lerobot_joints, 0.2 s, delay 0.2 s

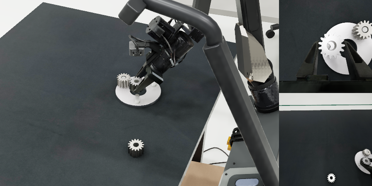R joints 33 77 -21 -33 -15 -6, 300 135 72, 60 27 -75, 41 -91 -1, 41. Camera -55 1006 841, 28 -71 -65, -93 -37 0
{"j1.pos": 32.8, "j2.pos": 77.3, "j3.pos": -21.4, "j4.pos": -32.8, "j5.pos": -14.7, "j6.pos": -5.9, "grip.pos": 44}

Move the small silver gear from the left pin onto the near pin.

{"j1.pos": 6.4, "j2.pos": 66.5, "j3.pos": -15.1, "j4.pos": -29.3, "j5.pos": 9.1, "j6.pos": -18.5, "grip.pos": 0}
